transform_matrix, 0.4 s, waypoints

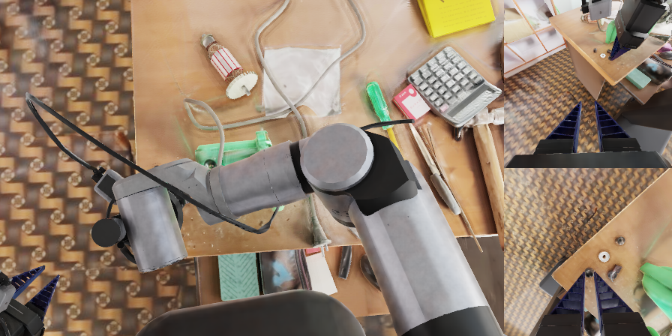R 283 110 35, 16 16 -97, 70 -71 0, 18. L 209 298 92, 57 -51 -64, -66 -75 0, 28. Camera 172 -39 1012, 17 -3 -99, -17 -99 0
right matrix: 0.694 0.702 0.160 0.283 0.684 -0.712 0.158 0.110 0.225 0.000 -0.974 0.035; gripper: 0.018
left matrix: 0.480 -0.665 0.573 0.209 -0.422 -0.747 -0.513 0.298 0.769 0.005 -0.639 0.092; gripper: 0.028

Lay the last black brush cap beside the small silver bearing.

right matrix: 0.692 0.704 0.159 0.282 0.686 -0.710 0.158 0.111 0.224 0.000 -0.975 0.021; gripper: 0.000
left gripper: 0.029
